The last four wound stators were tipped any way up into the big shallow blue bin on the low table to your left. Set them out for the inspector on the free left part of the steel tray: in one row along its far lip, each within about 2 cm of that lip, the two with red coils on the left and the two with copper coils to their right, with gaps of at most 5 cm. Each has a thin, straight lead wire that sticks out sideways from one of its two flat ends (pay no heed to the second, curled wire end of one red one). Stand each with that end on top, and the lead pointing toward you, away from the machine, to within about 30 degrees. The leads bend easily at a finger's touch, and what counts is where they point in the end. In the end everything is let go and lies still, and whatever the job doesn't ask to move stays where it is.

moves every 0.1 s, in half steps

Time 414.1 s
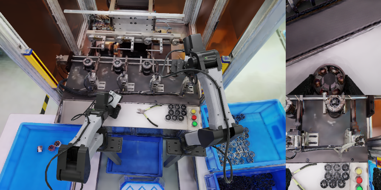C562 R547665368503588548600500494094 L465734353531581550588496452035

L495492514508496501490
L495492512508496501490
L497492512508498499490
L501492510508500499490
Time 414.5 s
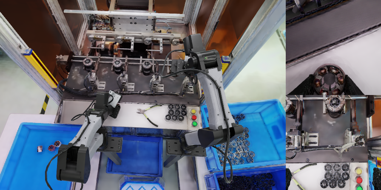C562 R547665368503588548600500494094 L465734353529580552589498454035

L503494508
L503494506
L502496504
L502496502
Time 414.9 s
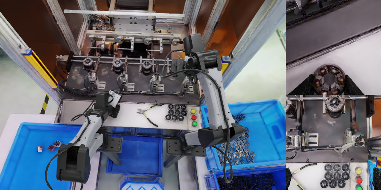C562 R547665368503588548600500494094 L464734354529580553589499454035

L502496502
L502496502
L502496502
L500496502
L500496502
L502496502
L502496502
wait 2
L502498502500502500529
L502498502500502500529
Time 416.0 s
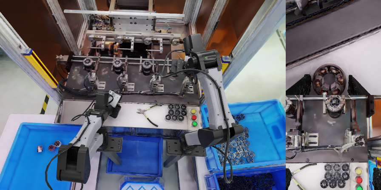C562 R547665368503588548600500494094 L464734354529580553589499454044

L502498502500502500518
hold
hold
hold
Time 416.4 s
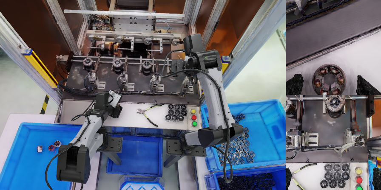C562 R547665368503588548600500494094 L464734354529580553589499453063

L498472496508500497500
L493446493516498497500
L483414485514488495500
L472400476503476494500
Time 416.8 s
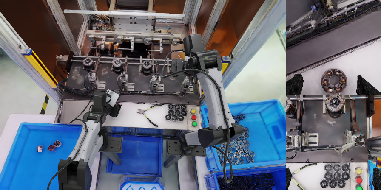C562 R547665368503588548600500494094 L463723355529572564589504455063

L466414475483464491500
L459442472467454489500
L451468472459446490500
L446478475457442492500
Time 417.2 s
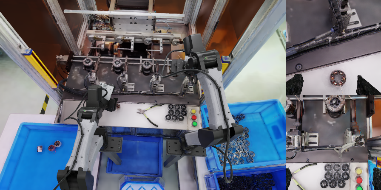C562 R547665368503588548600500494094 L460709355523574564595496470063

L440480477461438493500
L438478477467436493500
L432482476471434495500
L431486474475434494500
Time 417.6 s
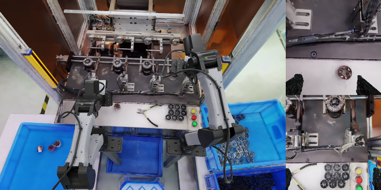C562 R547665368503588548600500494094 L452704355510580559599490497063

L429492470478434496500
L427496468480434496500
L425500465484434495500
L424502463486434495500
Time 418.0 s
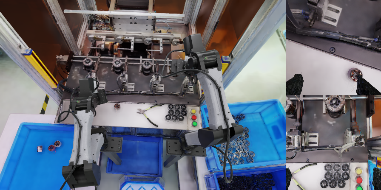C562 R547665368503588548600500494094 L443702353496583555596487526063

L426506460488436497500
L428508458492436497500
L428512456494436497500
L429516452496436496500
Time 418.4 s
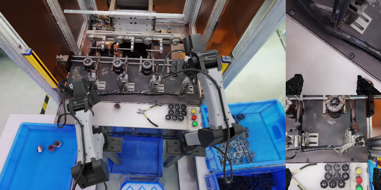C562 R547665368503588548600500494094 L432703350483584551583485553063

L431526448494436497500
L435534444494438497500
L437540441494438497500
L437540441496438498500
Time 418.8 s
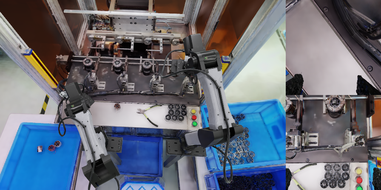C562 R547665368503588548600500494094 L422706344471585543564484575063

L437536443500438500500
L437534445502438502500
L437532447502438502500
L439532447502438502500
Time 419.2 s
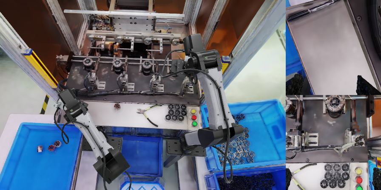C562 R547665368503588548600500494094 L413711337461585535540482590063

L439532445502438502500
L441532443502438502500
L440532441500438502500
L442532441500438500500
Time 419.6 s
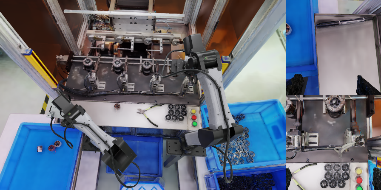C562 R547665368503588548600500494094 L406714331453584526516479596063

L444534441498438498500
L446534441500438498500
L447534443500438498500
L446534441500438498500
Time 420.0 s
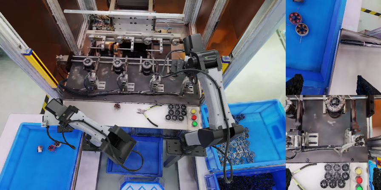C562 R547665368503588548600500494094 L396719323450586512485478596063

L447536445498438498500
L447538447498436498500
L448542453500436498500
L446544455500434500500
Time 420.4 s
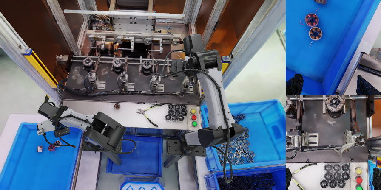C562 R547665368503588548600500494094 L389726317455589498459481589063

L444548461502434502500
L443552467502432504500
L448558475501436506500
L452552480501440508500
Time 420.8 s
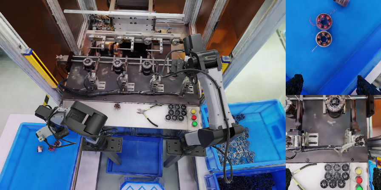C562 R547665368503588548600500494094 L384737315461591489438483576063

L456540482499448510500
L465518485499460512500
L472514482495468510500
L480516480492474505500
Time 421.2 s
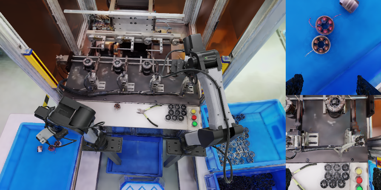C562 R547665368503588548600500494094 L379744314462591484425480563063

L486524477490476501500
L490522479490480499500
L492516477490480499500
L492514477490482499500
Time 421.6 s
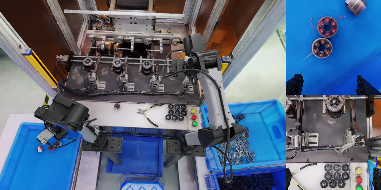C562 R547665368503588548600500494094 L378747313465591480421482559063

L492516481492484499500
L493516485494486499500
L491514489494486499500
L491510493496490500500
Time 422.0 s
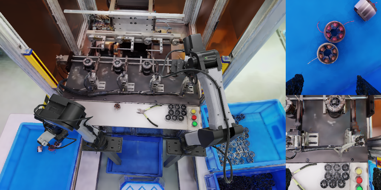C562 R547665368503588548600500494094 L378749311467592477418485555062

L490504495496492502500
L497502494496494500500
L503502492496494498500
L505504490494494497500
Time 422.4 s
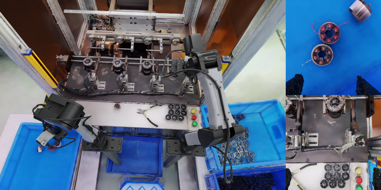C562 R547665368503588548600500494094 L376750312465591477418482554062

L505504490494494497500
L507504489494494497500
L509502489494496497500
L507500489494496497500
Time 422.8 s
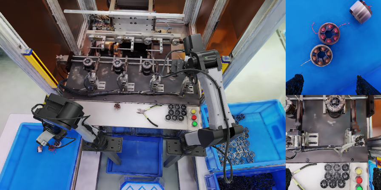C562 R547665368503588548600500494094 L376750312466591477417482553062

L507500491494498499500
L507502493
L508502495
L508502497
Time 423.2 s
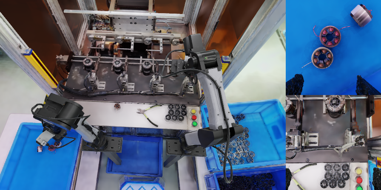C562 R547665368503588548600500494094 L376750311466590474416483552062

L508504497
L506502499
L504502500
L504502500
L504502500
hold
L504502500
L504502500
L504502500
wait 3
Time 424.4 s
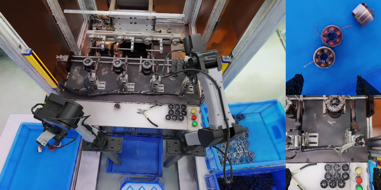C562 R547665368503588548600500494094 L377750311466590474416484552062

hold
hold
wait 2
L486488495501508494500
L475476492501516490500
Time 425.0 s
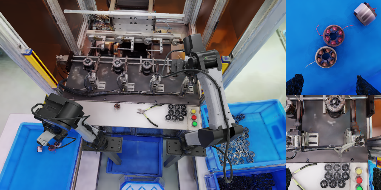C562 R547665368503588548600500494094 L377750310468591473417486554062

L455458486505530484500
L434442486508540481500
L426442487510548479500
L431448490510554477500
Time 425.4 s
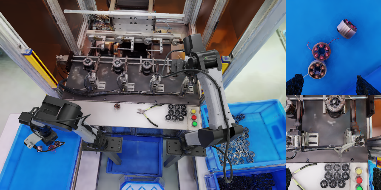C562 R547665368503588548600500494094 L369743307470593478422490562062

L437466490510558473500
L441478489509560471500
L447492487512560473500
L451498488512560475500
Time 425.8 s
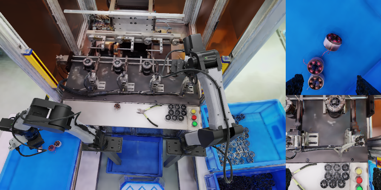C562 R547665368503588548600500494094 L358739303477596486439497579062

L461514489514556477500
L469524493514552479500
L478526496513544483500
L482524498513536489500
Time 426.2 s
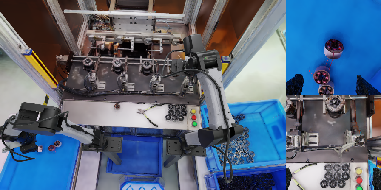C562 R547665368503588548600500494094 L354744300488599492460502592062

L480516502511528493500
L480512502512520497500
L478510500512516499500
L480510500512514499500
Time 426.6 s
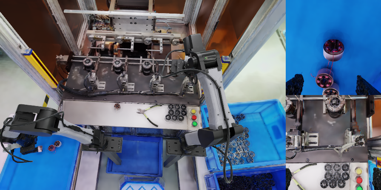C562 R547665368503588548600500494094 L354747300492600495469502595062

L478510498512512499500
L476510500510512499500
L478506502510508501500
L482500502510506501500
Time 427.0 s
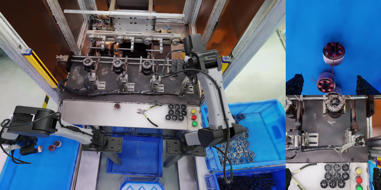C562 R547665368503588548600500494094 L353749299494600496474502596062

L482496502510504503500
L482494502510502503500
L482494502510502503500
L482494502510500503500
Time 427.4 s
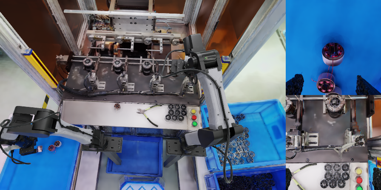C562 R547665368503588548600500494094 L352749299493600497475501597062

L486496501508500501500
L492500503
L498502504
hold
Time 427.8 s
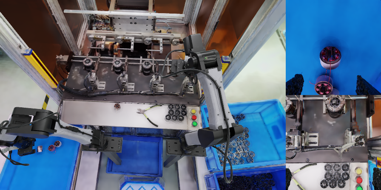C562 R547665368503588548600500494094 L351749300493600500475498597062

hold
hold
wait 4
L500508496506506497494
L497518492513512493494
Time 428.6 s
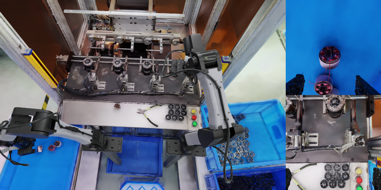C562 R547665368503588548600500494094 L351749300493600501475497597060

L497528490523516490500
L501534490529518487500
L506538501525518488500
L509538511521516488500
